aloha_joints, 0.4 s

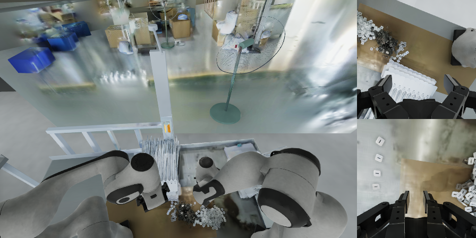R joints 10 12 -19 -152 15 163 70, 286 -72 47, 0 0 -100, -98 -20 0, 24. L joints 3 -58 2 -164 1 103 48, 128 168 314, -2 2 -100, -45 89 3, 85. Camera -113 26 1083, 70 5 -71, 4 -100 -3
[0.052, -1.021, 0.037, -2.855, 0.023, 1.804, 0.839, 1.00, 0.182, 0.212, -0.336, -2.648, 0.257, 2.838, 1.215, 0.28]

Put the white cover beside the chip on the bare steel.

[0.052, -1.021, 0.037, -2.855, 0.023, 1.804, 0.839, 1.00, 0.260, 0.197, -0.297, -2.692, 0.236, 2.877, 1.283, 0.29]
